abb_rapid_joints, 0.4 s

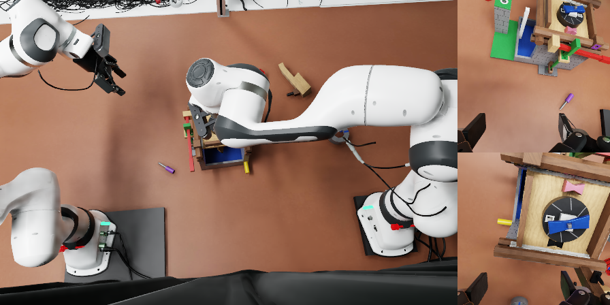R joints 68 14 -1 -100 -11 102 -35, 261 -17 274, 8 -25 -96, 96 27 1, 88. L joints -83 -25 71 -133 -10 120 70, 433 351 275, -20 -50 -84, -95 -10 28, 88. Camera -165 28 1171, 35 -1 -94, -6 -100 -1
T_ROB_R: MoveAbsJ [68.4,13.6,-1.0,-100.3,-10.5,102.3,-34.5], vmax, fine, tool0;
T_ROB_R: g_MoveTo 88.4;
T_ROB_L: MoveAbsJ [-83.3,-25.1,71.0,-132.9,-9.9,120.2,70.5], vmax, fine, tool0;
T_ROB_L: g_MoveTo 88.4;

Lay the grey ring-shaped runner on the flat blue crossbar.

T_ROB_R: MoveAbsJ [67.0,2.8,-1.8,-117.2,-9.2,108.4,-30.4], vmax, fine, tool0;
